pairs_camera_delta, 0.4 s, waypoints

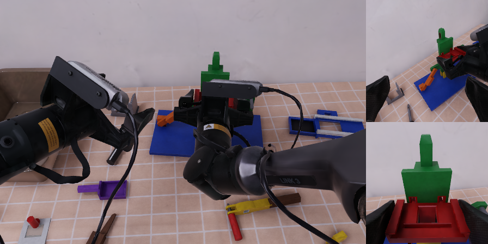R 62 -51 613, 9 -54 83, 100 6 -7, 78. L -94 -38 476, 55 -35 76, 78 54 -31, 100. Camera 543, -3 -68 -73

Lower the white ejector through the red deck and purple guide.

R: position x=+0 y=+0 z=-1 grip=+15 | L: position x=-59 y=-1 z=+23 rotation rx=-9.8 ry=-6.1 rz=-16.4 grip=-62
